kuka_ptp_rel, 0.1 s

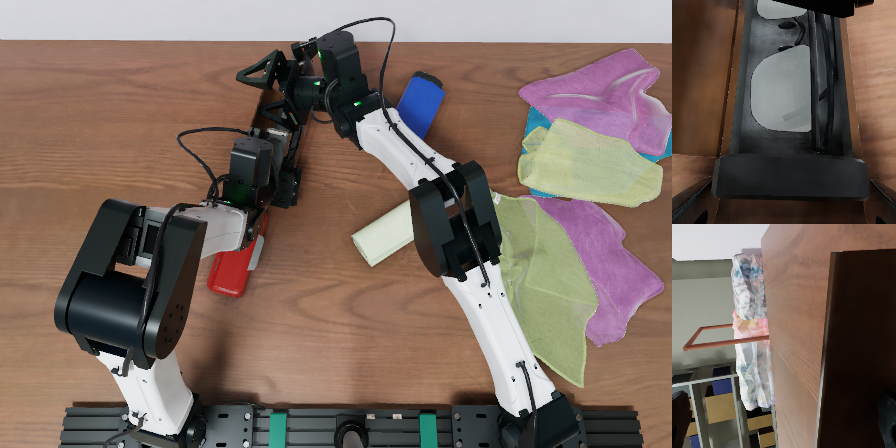R joints 27 160 134 4 -48 73, 557 169 107, 22 94 -27, -7 -26 -96, 91. L joints -15 115 50 20 -1 -1, 447 138 20, 70 -16 -70, -23 -97 -1, 72. Camera 60 33 796, 34 -1 -94, 0 -100 1

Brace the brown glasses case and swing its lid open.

R: PTP_REL {A1 -0.26, A2 -1.36, A3 -1.68, A4 0.21, A5 -0.23, A6 -0.17}
L: PTP_REL {A1 0.02, A2 -1.77, A3 -0.62, A4 -1.22, A5 -0.03, A6 -0.13}
L: GRIP(85.4)
